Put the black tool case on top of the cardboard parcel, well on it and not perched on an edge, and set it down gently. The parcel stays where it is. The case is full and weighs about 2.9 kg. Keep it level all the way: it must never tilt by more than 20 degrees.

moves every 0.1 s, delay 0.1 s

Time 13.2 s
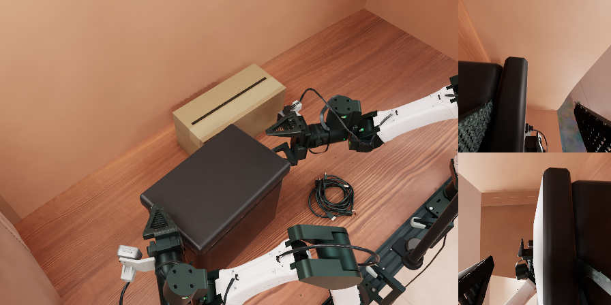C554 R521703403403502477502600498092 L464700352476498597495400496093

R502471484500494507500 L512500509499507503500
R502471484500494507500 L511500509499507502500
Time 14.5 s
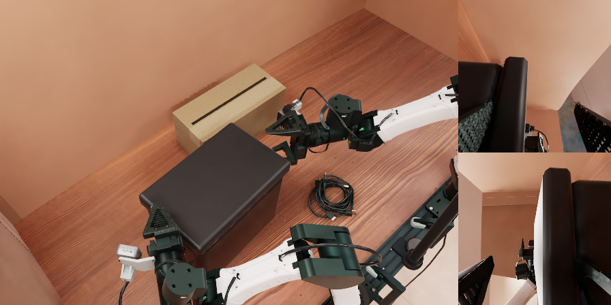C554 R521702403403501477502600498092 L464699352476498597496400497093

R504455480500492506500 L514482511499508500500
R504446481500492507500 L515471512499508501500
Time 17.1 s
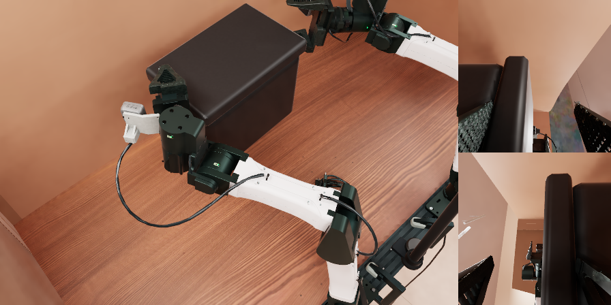C554 R530649451401494489494600501092 L469652405481497598498400497093

R480526529495501498500 L526502558501514504500
R480527530495501497500 L529501559501514504500
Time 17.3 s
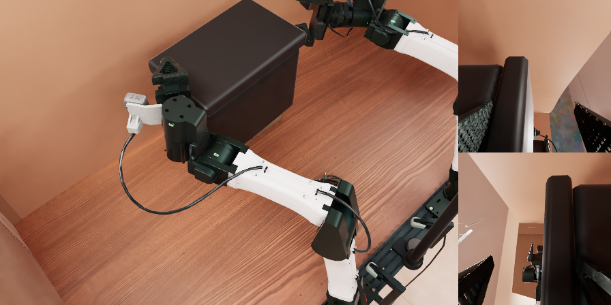C554 R530648457401493493493600501092 L469653411481497598498400496093

R480528531494501497500 L531501561501515504500
R480529529494500496500 L532499558502515505500
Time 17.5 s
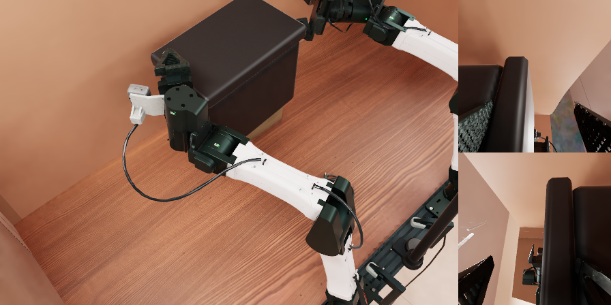C554 R531648463400492496492600501092 L470653418480497598498400497093

R481531531494500496500 L532499559502514506500
R481533534494500495500 L531499559502514506500
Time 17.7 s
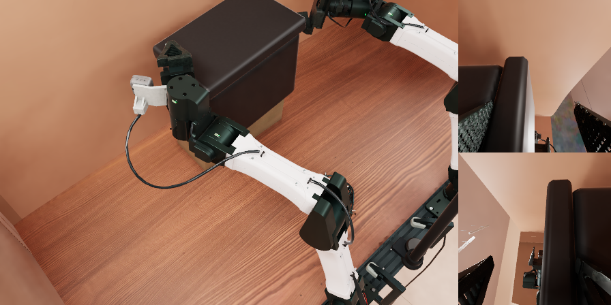C554 R532648470400491499491600502092 L470654424480497598498400497093

R480534527494499495500 L530497552502513506500
R480535525494499495500 L529498548503513506500
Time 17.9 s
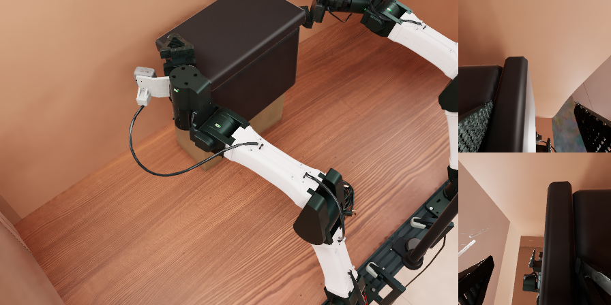C554 R533648476400491502491600502092 L471655431480498598497400498093

R480535521494498495500 L527497542503512507500
R479535519494497495500 L526496538503512507500
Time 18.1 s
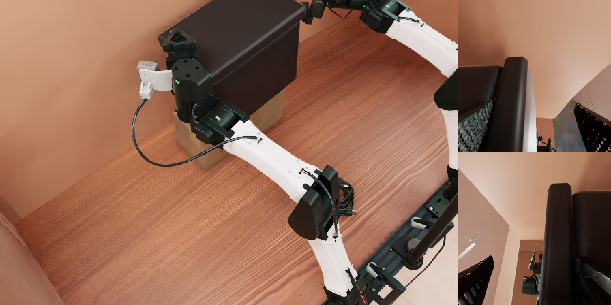C554 R534649481401491505491600502092 L471656436480499598497400498093

R479534512494496495500 L526494531503512507500
R480534510494497496500 L525495528504512507500
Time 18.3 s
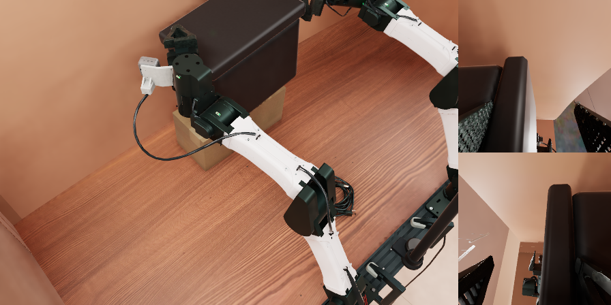C554 R534649485401491506491600502092 L471656440480499598497400498093

R481534509494497496500 L524495526504511507500
R481533510495497497500 L523495525504511507500
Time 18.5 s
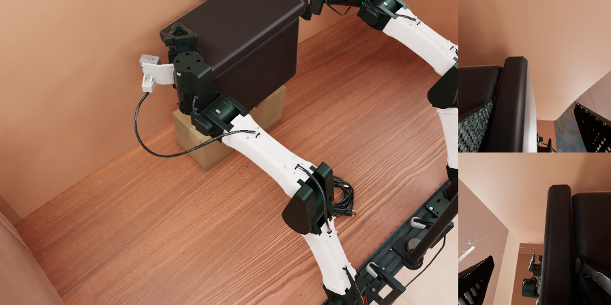C554 R534650486401491507492600502092 L472657441480499598497400499093

R481533510495497497500 L522495525504511508500
R482533510495497497500 L522495523504511508500
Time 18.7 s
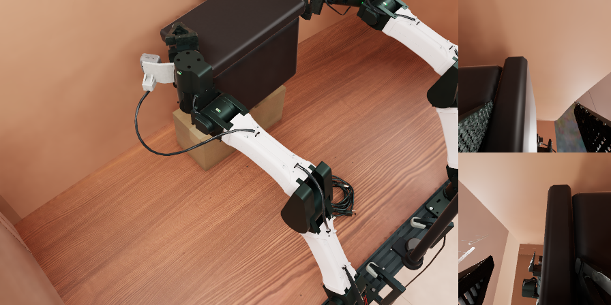C554 R534650488401491508491600502092 L472657443480499598498400498093

R483534506494497496500 L523498520504511507500
R483535503494496496500 L523500518504511506500
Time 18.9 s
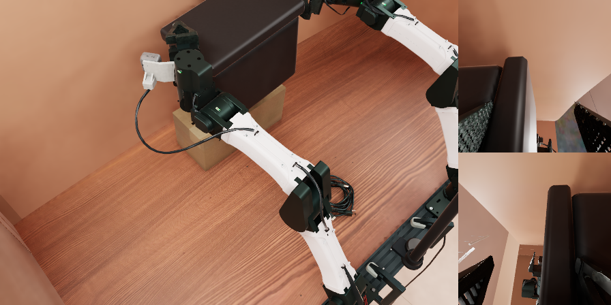C554 R534651489401491508491600502092 L472658444480499598498400498093

R484538502494496496500 L523503517503511506500
R483540502493496494500 L523506517502511505500
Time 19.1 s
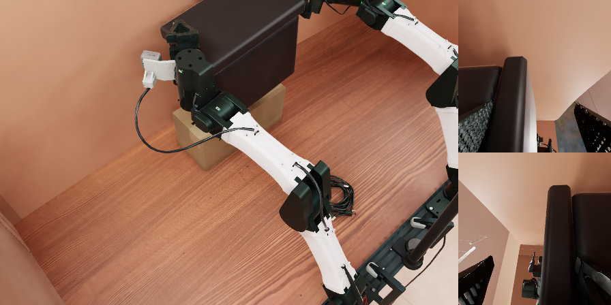C554 R534649489401488508489599504092 L472656444480496598501400496093

R483544503491496493500 L522510517500511503500
R483542502492496493500 L523509517500511503500
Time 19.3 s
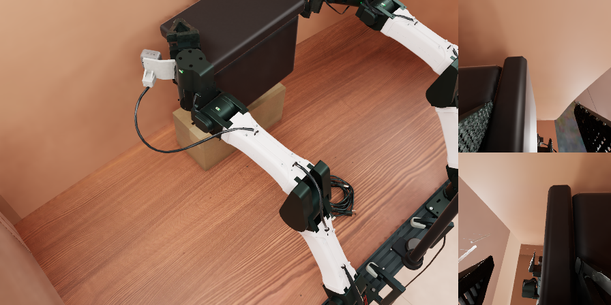C554 R534650489401489508489599504092 L472657444481496598501400496093

R483541502492496493500 L523507516501511503500
R483540501492497493500 L523506516501510504500
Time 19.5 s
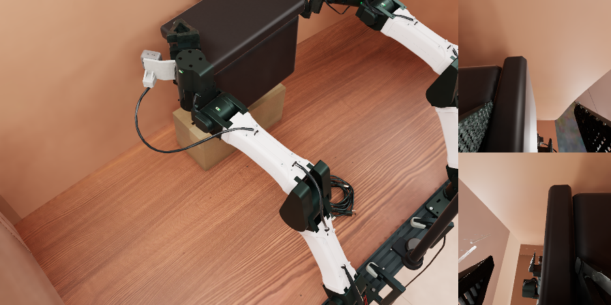C554 R534650489401489507489599504092 L472657445481496598501400496093

R483540501492497493500 L522506515501510504500
R483537500493497494500 L522504514501510503500
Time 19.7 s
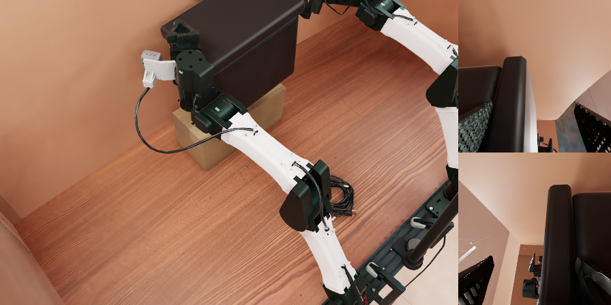C554 R534651490401490508490599503092 L472658445481496598501400496093

R484533499493497495500 L522500512501510503500
R484532499494496495500 L523499512502510503500
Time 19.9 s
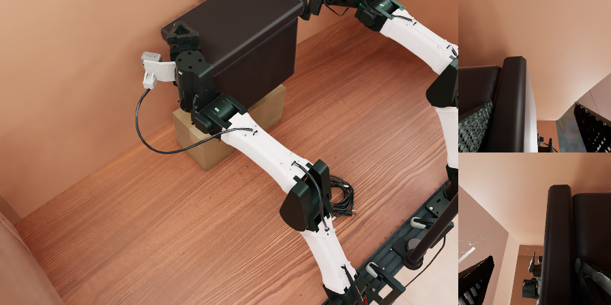C554 R534652490401490508490600503092 L472659445481497598501400497093

R484532498494496495500 L523499512502510504500
R484531498494496495500 L523499512502510503500
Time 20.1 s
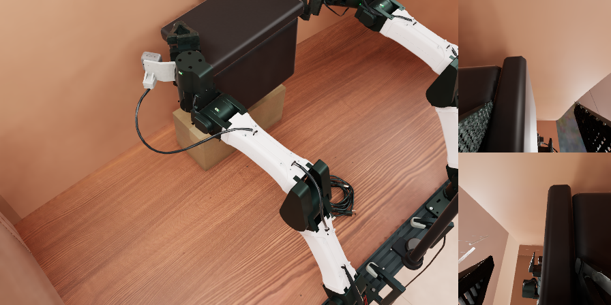C554 R534653490401490508490600502092 L472659445481497598501400497093

R484531498494497495500 L523499512501510503500
R484531498494496495500 L523499512501510503500
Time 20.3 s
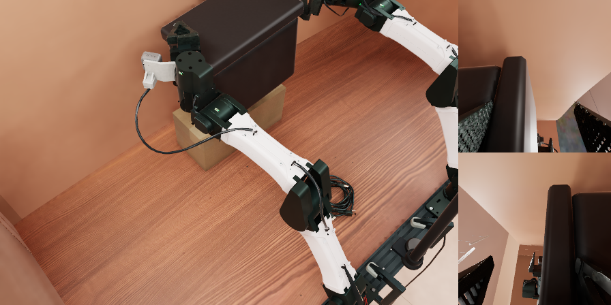C554 R534653490401490508490600502092 L472659445481496598501400497093

R485532497494497495500 L522497512502510503500
R485532497494497496500 L521495512502510504500
R485535496494497495500 L521494513503510504500
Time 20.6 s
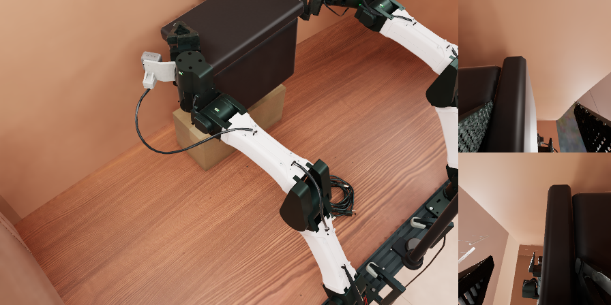C554 R534653490401490508490599503092 L472659445481496598501400497093

R486536495494497495500 L520492514504510503500
R487535494494497496500 L519498514503510501500
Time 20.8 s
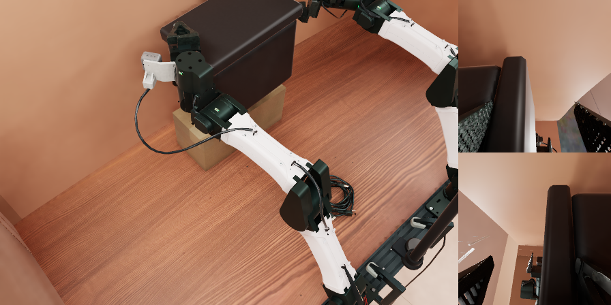C554 R533656491401491508491600502092 L471659445480497598502400497093

R487533492494497496500 L518504515502510500500
R489530490494497496500 L521502512503510501500
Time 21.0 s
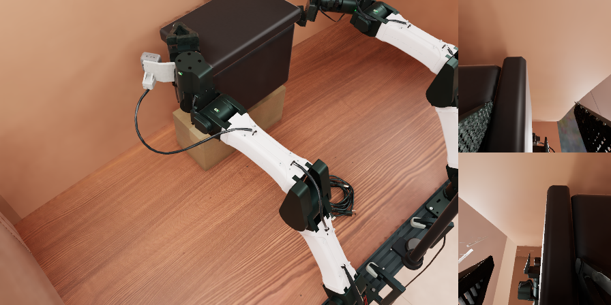C554 R532660492401492508492600501092 L471659446480497598502400497093

R490526489495497497500 L524500510505510502500
R490524487495497497500 L523504509504510501500
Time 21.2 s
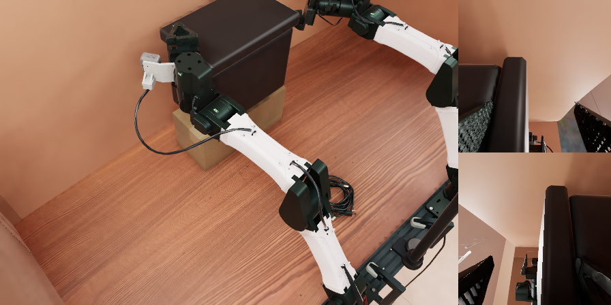C554 R532663493401493509493600500092 L471660446480496598503400496093

R490522486495497497500 L524503507503510500500
R491518484496496498500 L526495505504509501500
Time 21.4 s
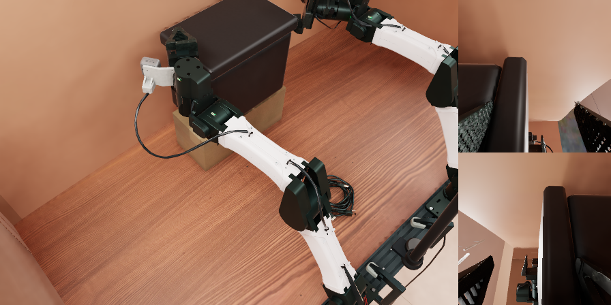C554 R531667493401494510494600499092 L470665447480496598501400496093

R491515483497496498500 L527489504505509503500
R492518485496497497500 L525489503504508503500
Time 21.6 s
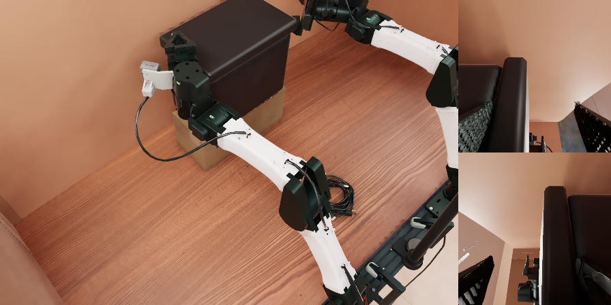C554 R531668494401493510493600499092 L469667447480496598500400496093

R493520488495498497500 L523489501504507503500
R494523490495499497500 L520491499503506503500
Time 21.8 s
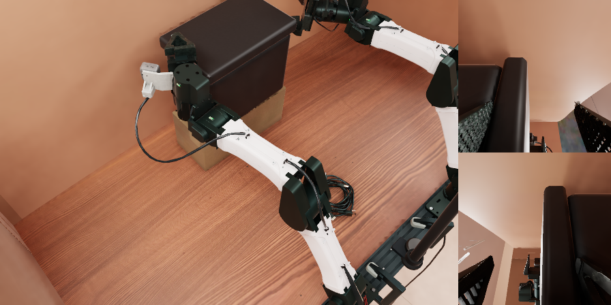C554 R531668494401493510493600500092 L469668447480495598501400495093

R494525493495499496500 L517495499503505503500
R494527493495499496500 L517497500503505503500
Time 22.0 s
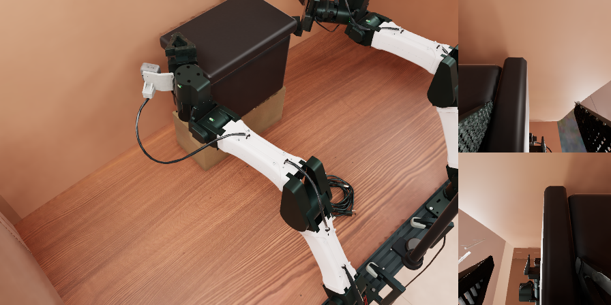C554 R531668493401492510492600500092 L469667447480494598501400494093

R493530493495499495500 L516499501502505503500
R493532496494500494500 L511505502500504501500
